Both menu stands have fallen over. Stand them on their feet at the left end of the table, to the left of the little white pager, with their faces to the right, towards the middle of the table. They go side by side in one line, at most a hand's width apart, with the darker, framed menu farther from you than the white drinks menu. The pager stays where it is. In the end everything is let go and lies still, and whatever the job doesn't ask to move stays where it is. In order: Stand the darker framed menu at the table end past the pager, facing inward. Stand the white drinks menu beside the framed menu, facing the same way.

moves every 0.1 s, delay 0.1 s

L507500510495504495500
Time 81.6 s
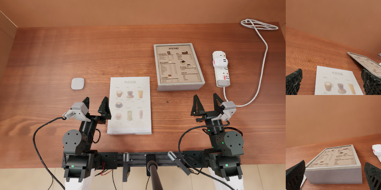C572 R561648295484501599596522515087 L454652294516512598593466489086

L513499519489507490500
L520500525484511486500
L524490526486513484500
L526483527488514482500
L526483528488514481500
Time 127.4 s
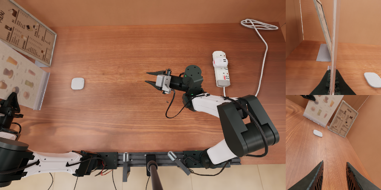C572 R503655318404510526517444581033 L363657301505509599600494496004

L484492496501495503497
L485493496500495502497
L485493495500495502497
L486493497500495502497
L489494498500496502497
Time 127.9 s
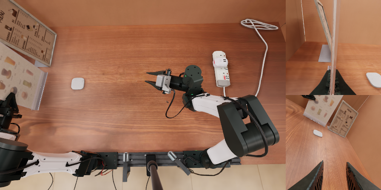C572 R503655318404510526517444581033 L361656300503508600600496497004

L492497500500497501497
L495498500
L496499500
hold
hold
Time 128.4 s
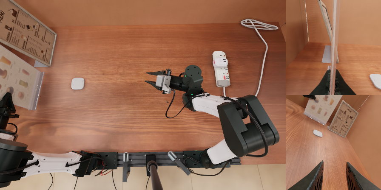C572 R503655318404510526517444581033 L359655300501508600600497500004

hold
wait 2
L500503500
L501506500
L501507500
L502508500
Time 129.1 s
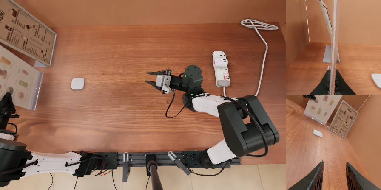C572 R503655318404510526517444581033 L358655300500508600600498500004

L502509499
L502509499
L503511499
L504511500
L504511500
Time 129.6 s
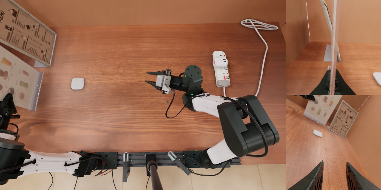C572 R503655318404510526517444581033 L358658300500508600600499500004

L505512499
L505513499
L506513499499500497497
L506516499499500497497
L506519499499500496497
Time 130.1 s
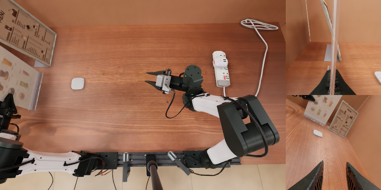C572 R503655318404510526517444581033 L357658300500507600600501500004

L506520499498500496497
L500500500500500500497
hold
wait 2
L500502500499500498497
L500502500498500496497
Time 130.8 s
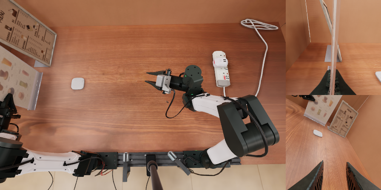C572 R503655318404510526517444581033 L357658300500506600600501500004

L501502500499500497540
L503502499499500499540
L503502499499500499538
L503502499499500499517
L503501499500500500505
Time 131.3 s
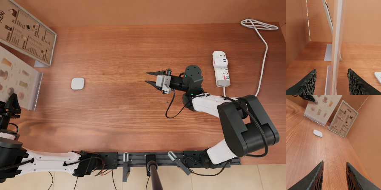C572 R503655318404510526517444581033 L356659300501508600600498500047

L503500500
L503500500
L503501499
L504499487499498499500
L504496474498497499500
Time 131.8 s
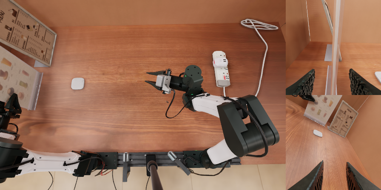C572 R503655318404510526517444581033 L356659300500508600600499500050

L504491465497495501500
L505487467497496505500
L507488475498498507500
L507490481498498508500
L507494484498498506500
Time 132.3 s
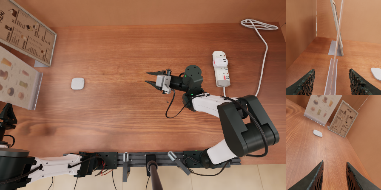C572 R503655318404510526517444581033 L356655287491513599599495509050

L507495486497497504500
L505496489497497503500
L504497491498497503500
L502499492498497502500
L502501492498497500500
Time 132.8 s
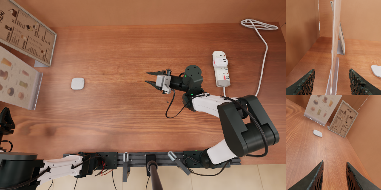C572 R503655318404510526517444581033 L358652282487515598599499513050

L502501492497497500500
L502501492497497501500
L501501495498498502500
L500501497
L501503499
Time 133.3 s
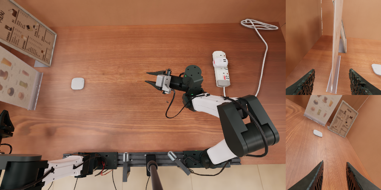C572 R503655318404510526517444581033 L358651279484517597599500517050

L501504499
L501504499
L501504500
L501503500
L501503500
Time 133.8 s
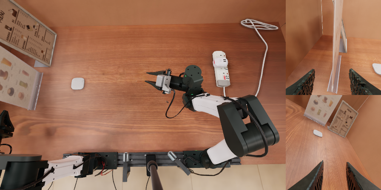C572 R503655318404510526517444581033 L358651279483518597599501517050

L501502500
hold
hold
hold
hold
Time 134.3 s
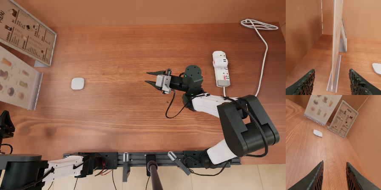C572 R503655318404510526517444581033 L358651279483518597599500517050

hold
hold
hold
hold
hold
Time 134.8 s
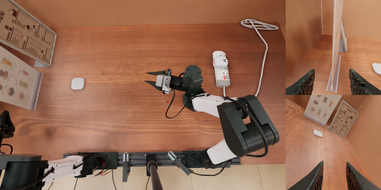C572 R503655318404510526517444581033 L358651279483518597599500517050

hold
hold
hold
hold
hold
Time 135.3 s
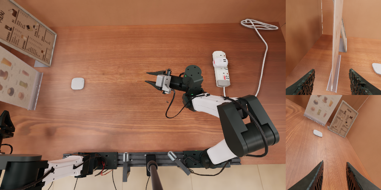C572 R503655318404510526517444581033 L358651279483518597599500517050

done
